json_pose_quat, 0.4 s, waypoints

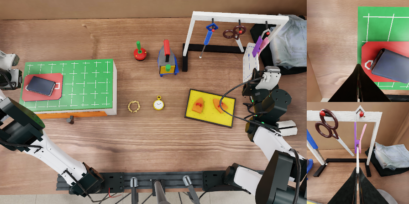R 377 -342 183, 98 -8 -20, -8 -100 0, 4. L 360 544 134, 13 1 -99, 4 -100 0, 0. Camera 25 35 903, 32 0 -95, -2 -100 0
{"right": {"position": [0.377, -0.342, 0.183], "rotation": [0.027, 0.773, -0.032, 0.633], "gripper": 0.004}, "left": {"position": [0.360, 0.544, 0.134], "rotation": [0.004, -0.998, -0.018, -0.065], "gripper": 0.000}}

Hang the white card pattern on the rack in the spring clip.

{"right": {"position": [0.389, -0.344, 0.183], "rotation": [0.030, 0.754, -0.034, 0.655], "gripper": 0.000}, "left": {"rotation": [0.000, -0.998, -0.017, -0.068]}}
